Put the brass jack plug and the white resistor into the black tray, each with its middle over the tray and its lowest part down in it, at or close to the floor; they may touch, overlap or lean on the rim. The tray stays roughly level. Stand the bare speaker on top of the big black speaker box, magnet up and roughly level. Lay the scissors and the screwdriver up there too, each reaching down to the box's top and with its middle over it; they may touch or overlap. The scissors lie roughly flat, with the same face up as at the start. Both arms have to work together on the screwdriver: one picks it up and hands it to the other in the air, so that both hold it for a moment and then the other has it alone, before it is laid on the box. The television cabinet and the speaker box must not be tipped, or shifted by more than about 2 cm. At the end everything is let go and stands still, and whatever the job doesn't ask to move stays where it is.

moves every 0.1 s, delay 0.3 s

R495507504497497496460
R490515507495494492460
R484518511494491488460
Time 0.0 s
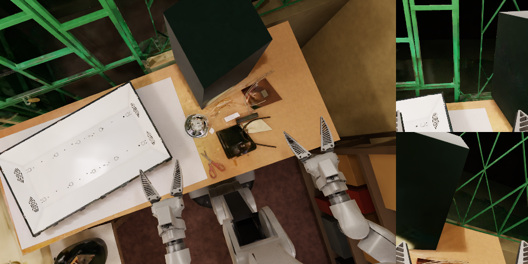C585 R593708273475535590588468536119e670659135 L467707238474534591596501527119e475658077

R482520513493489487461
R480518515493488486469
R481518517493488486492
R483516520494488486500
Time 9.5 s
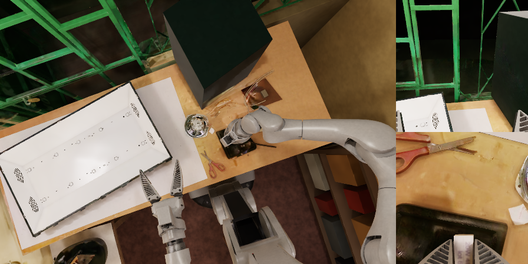C585 R537786266483598488441500581021e625672249 L467707238474534591596501527119e475658077

hold
hold
hold
hold
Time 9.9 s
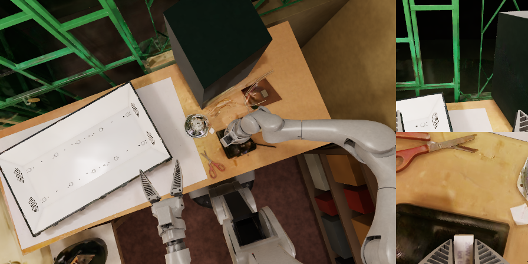C585 R537787266483598488441500581021e625672249 L467707238474534591596501527119e475658077

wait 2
R500500500500499500516
R500499500500499500516
R500499500500500500511
R500498500
R499490507501500500500
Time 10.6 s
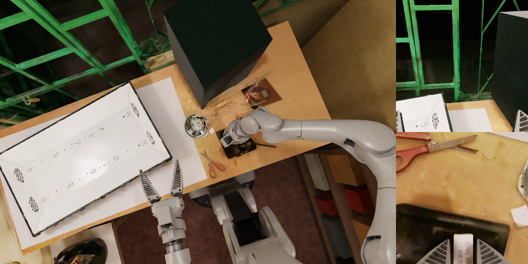C585 R537787265483598487441500581030e624672249 L467707238474534591596501527119e475658077

R499482514
R496485523503500500495
R494493527503499500495
R492498528503499500495
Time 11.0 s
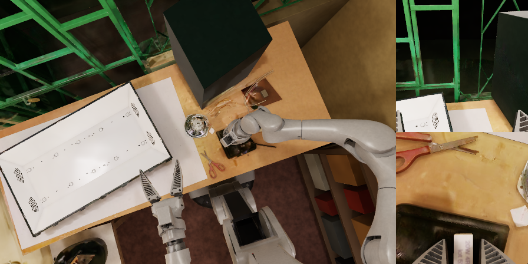C585 R537786266483598488440500580035e624672249 L467707238474534591596501527119e475658077

R492499528503499501495
R492499528503499501495
R492499528503499500495
R491498528503499500495
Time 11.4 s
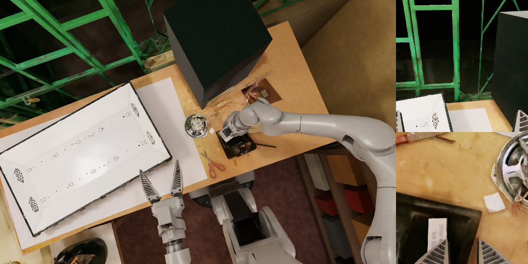C585 R536784276484598491440497580029e621670251 L467707238474534591596501527119e475658077

R491498528503499501495
R492498526503500501500e488505499
R494498522
R496502513501499500500
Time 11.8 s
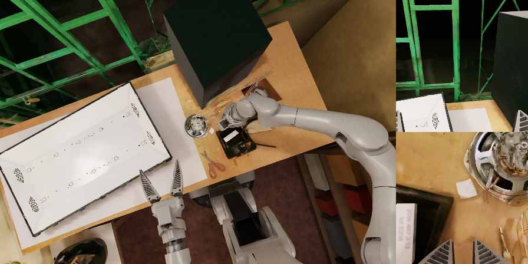C585 R533784287484598495439494579020e616670252 L467707238474534591596501527119e475658077

R497502507
R497501506
R498501507
R497500507501500500500
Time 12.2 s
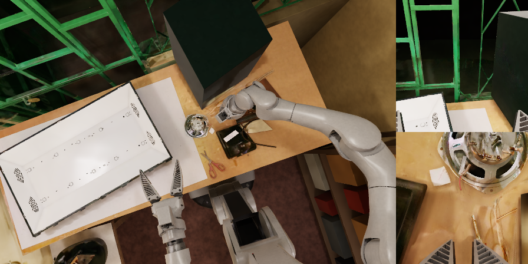C585 R531784295483599498439491579019e612671252 L467707238474534591596501527119e475658077

R497500505
R497500505
R498500506
R497500505
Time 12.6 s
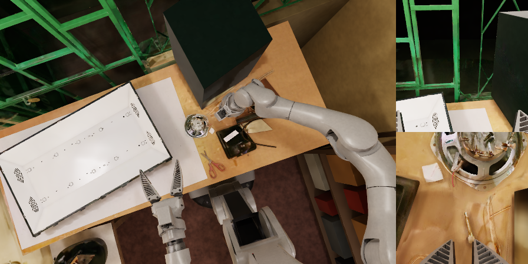C585 R531784297483599498439491579019e610672252 L467707238474534591596501527119e475658077

R498500504501500500500
R498500502
hold
hold
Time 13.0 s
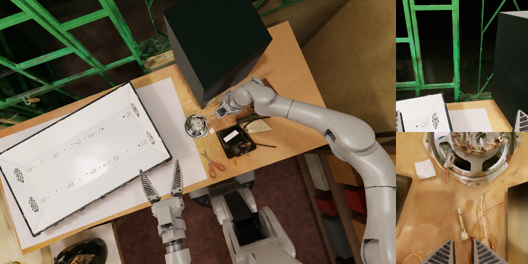C585 R530784300483599499439490579019e609672252 L467707238474534591596501527119e475658077

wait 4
R497504499
R494508497
R493511495
R493511495
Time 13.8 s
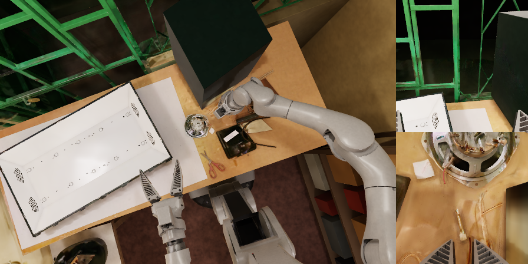C585 R530784300483599500439490578019e608672251 L467707238474534591596501527119e475658077

R495510497
R496509497
R498506498
R498504498
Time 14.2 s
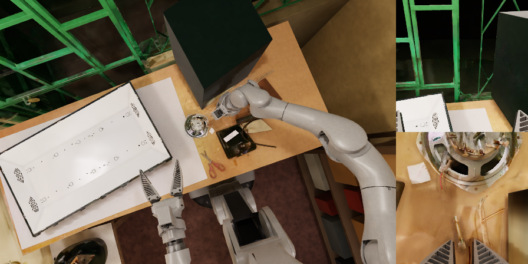C585 R528788299483599500439490579019e605674250 L467707238474534591596501527119e475658077

R499502499500499501495
R499501499500499501495
R501501499500499500495
R500500499499499500495
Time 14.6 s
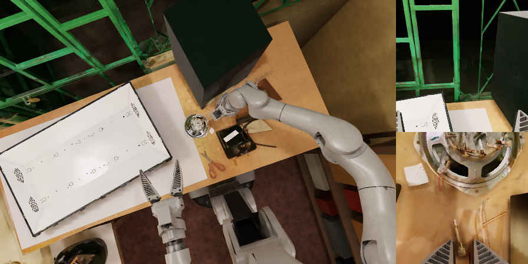C585 R527790299483599500439490579018e604675249 L467707238474534591596501527119e475658077

R500500498499500500495
R500500498500500500495
R500500498500500500495
R501500501500500500495
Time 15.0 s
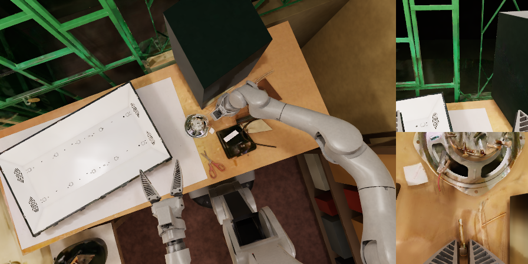C585 R527790299483598500439489578010e604675249 L467707238474534591596501527119e475658077

R500500501500500500508
R502486495499503500500
R504471490499505500500
R510474487499510500500
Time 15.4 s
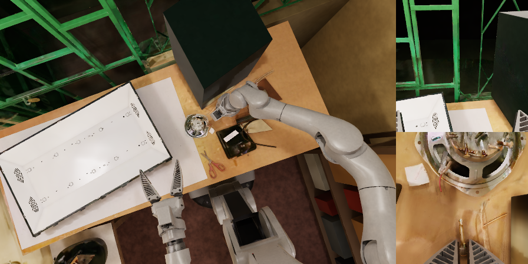C585 R527790299483598500439489578009e605675250 L467707238474534591596501527119e475658077

R513486483499513500500
R515496479499515499500
R515500475498515499500
R515501473498515499500
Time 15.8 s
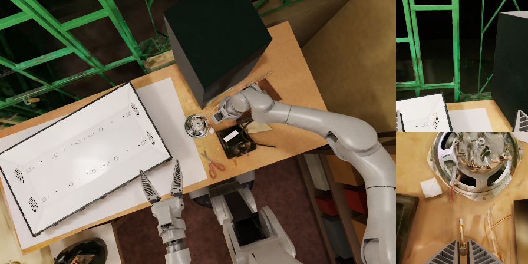C585 R529783293482598499446491584009e611673251 L467707238474534591596501527119e475658077

R515502473498515499500e515516488
R516503472498515499500e513518486
R518505471497515498500
R517504470497515498500
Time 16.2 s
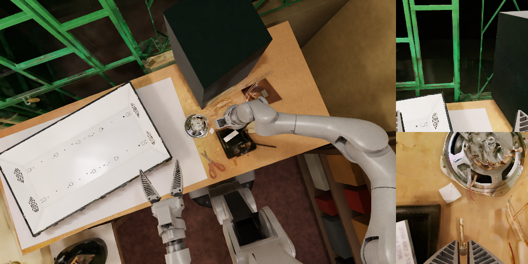C585 R533781284483598501465493593009e618675249 L467707238474534591596501527119e475658077

R515503471498515499500
R517505469497515499500
R518506467496515499500
R513506477497509499500
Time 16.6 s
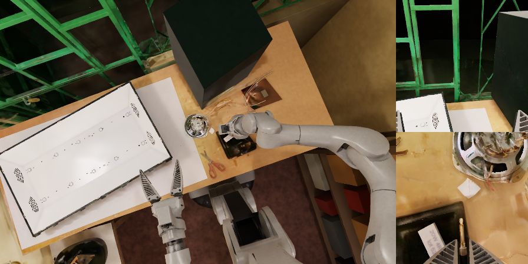C585 R538781275484599503485495599009e622681244 L467707238474534591596501527119e475658077

R511501487500509499500e506487509
R510499491501509499500
R507498495501508499500
R505503496500506499500e503499500
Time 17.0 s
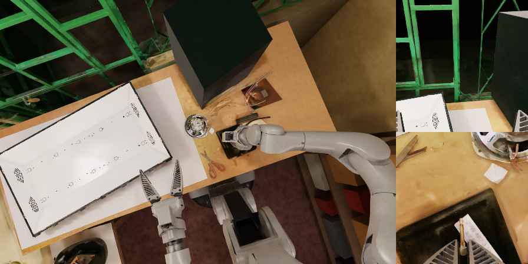C585 R543784263485599500502500600009e625685240 L467707238474534591596501527119e475658077

R505507495500504499500
R503506497500503500500
R502504497
R501505498e504491506
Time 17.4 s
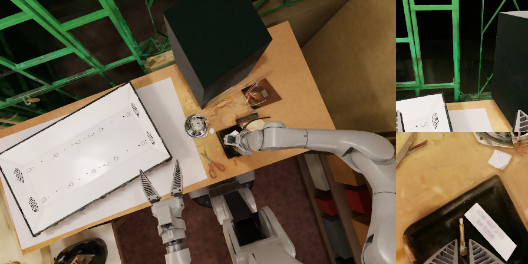C585 R545784260486599502511500599009e626683241 L467707238474534591596501527119e475658077

R500505500e503487509
R498501509
R498501508502502501500
R500502503
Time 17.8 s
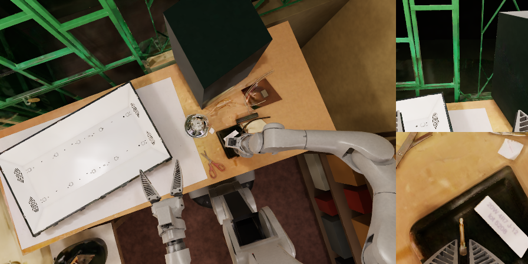C585 R547787256487599500513502599009e627683241 L467707238474534591596501527119e475658077

R500503501e501487510
R499503501e500483512
R497497511
R500500500
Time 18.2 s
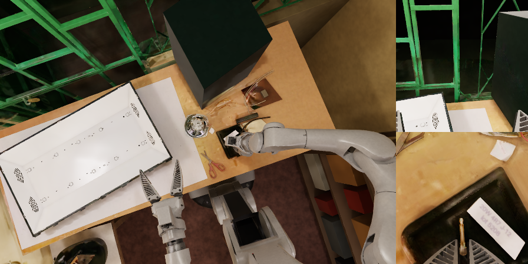C585 R547789257486599501514501599009e627682242 L467707238474534591596501527119e475658077

R500500500
R500501497
R501501500
hold
